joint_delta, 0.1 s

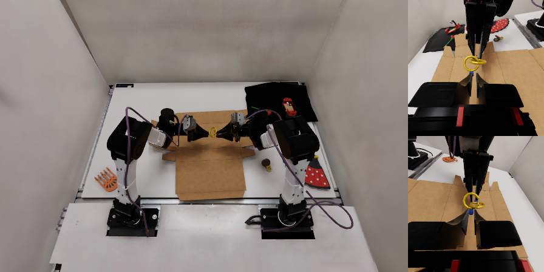R joints 15 116 46 58 -74 -23, 346 -48 104, 1 100 -6, 98 0 21, 10. L joints -20 119 52 53 65 22, 362 10 94, 6 -99 -9, -98 -5 -17, 10. Camera -209 2 946, 54 2 -84, 1 -100 -2

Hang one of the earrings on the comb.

R499483494540485514490 L503475500551528496490
